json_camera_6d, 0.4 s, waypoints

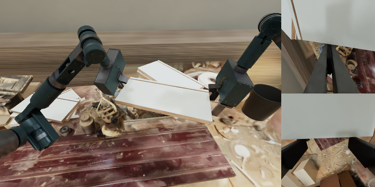R 282 43 515, -15 74 66, 30 -60 74, 80. L -89 -32 598, 17 42 89, -26 89 -37, 0. Base. Camera 684, 0 -77 -64
{"right": {"position": [0.282, 0.043, 0.515], "rotation": [-0.943, -0.307, 0.131, 0.299, -0.604, 0.739], "gripper": 0.080}, "left": {"position": [-0.089, -0.032, 0.598], "rotation": [0.950, 0.170, -0.261, -0.260, 0.894, -0.366], "gripper": 0.000}, "base": [0.000, 0.000, 0.000]}

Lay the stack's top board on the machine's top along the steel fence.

{"right": {"position": [0.292, 0.060, 0.498], "rotation": [-0.976, -0.216, 0.006, 0.144, -0.628, 0.765], "gripper": 0.080}, "left": {"position": [-0.092, 0.021, 0.537], "rotation": [0.988, 0.062, -0.143, -0.125, 0.862, -0.491], "gripper": 0.000}, "base": [0.000, 0.000, -0.001]}
